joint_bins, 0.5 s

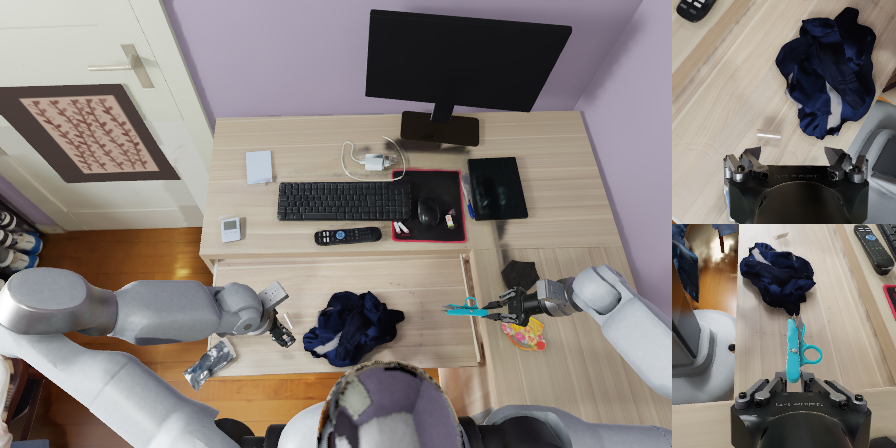R joints -117 3 54 105 29 1 -56, 323 -326 148, 11 57 -82, 99 -12 6, 18. L joints -51 -38 127 -127 -95 30 -11, 317 175 117, 14 -23 -96, -84 -55 1, 82. Camera -9 42 1314, 46 0 -89, -4 -100 -1

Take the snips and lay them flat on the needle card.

119 184 164 117 110 130 96 8 97 133 180 130 147 122 147 207
